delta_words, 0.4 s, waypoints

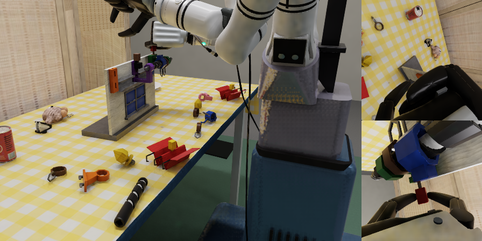R -96 153 1129, -52 51 69, -85 -20 -49, 15, tips -7 80 131, -5 120 138, -14 89 85, -32 88 81, -51 93 79. L -142 54 726, -56 73 39, -47 -66 59, 33, tips 13 68 134, 15 123 141, 20 86 84, 37 87 77, 55 94 72. Camera 391, 0 35 93, 100 0 0

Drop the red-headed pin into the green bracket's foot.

R down 8 tipaway 0 close 15t500500500m500500500l500500500 L right 0 tipaway 0 open 1t500500500i500499500l500500500
